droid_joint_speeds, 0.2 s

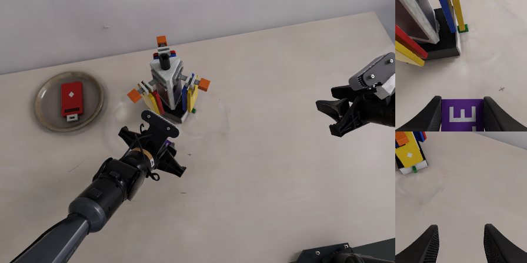R joints -30 74 -57 42 54 -66, 331 -306 258, 63 35 -70, 46 -89 -3, 40. L joints -37 105 -59 2 11 11, 369 43 116, 53 -33 -78, -70 -69 -19, 37. Camera 116 11 764, 37 -8 -92, -21 -98 0

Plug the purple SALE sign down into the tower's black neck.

[-0.49, -0.55, 0.62, 0.26, -0.08, -0.23, 0.59, 0.02, -0.05, 0.06, 0.05, -0.24, 0.42, 1.00]
